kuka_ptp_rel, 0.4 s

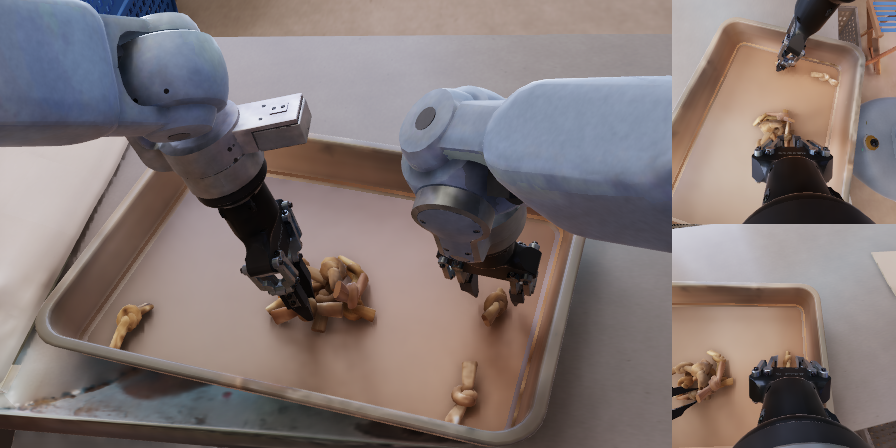R joints 36 51 -88 87 152 -14 55, 603 -224 24, 35 -9 -93, -26 -97 0, 39. L joints 137 83 -75 -62 -74 26 44, 577 -34 34, 1 -26 -97, -100 -4 0, 20. Camera 0 -198 705, 71 15 -69, 11 -99 -11

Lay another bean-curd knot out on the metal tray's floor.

R: PTP_REL {A1 3.38, A2 -0.84, A3 1.18, A4 1.88, A5 1.87, A6 -3.14, A7 2.57}
R: GRIP(39.6)
L: PTP_REL {A1 -3.97, A2 -3.87, A3 -0.99, A4 -5.91, A5 -3.20, A6 4.45, A7 -3.39}
L: GRIP(16.7)
